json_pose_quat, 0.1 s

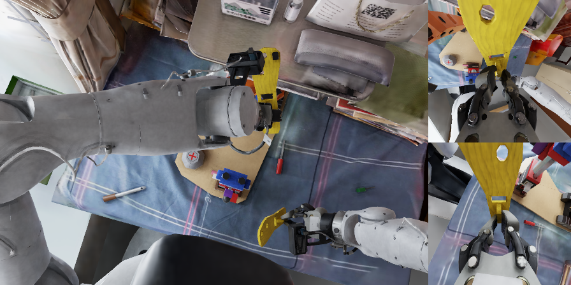R 241 -184 110, -11 76 -64, 92 33 23, 8. L 430 -50 376, 29 -36 -89, 18 -89 42, 9. Camera 218 8 1192, 16 4 -99, 27 -96 0
{"right": {"position": [0.241, -0.184, 0.110], "rotation": [0.274, -0.482, -0.767, -0.322], "gripper": 0.008}, "left": {"position": [0.430, -0.050, 0.376], "rotation": [0.203, 0.964, 0.121, 0.124], "gripper": 0.009}}

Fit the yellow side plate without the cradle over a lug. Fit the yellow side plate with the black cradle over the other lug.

{"right": {"position": [0.235, -0.160, 0.117], "rotation": [0.320, -0.509, -0.712, -0.362], "gripper": 0.000}, "left": {"position": [0.402, -0.040, 0.367], "rotation": [0.209, 0.965, 0.044, 0.149], "gripper": 0.000}}
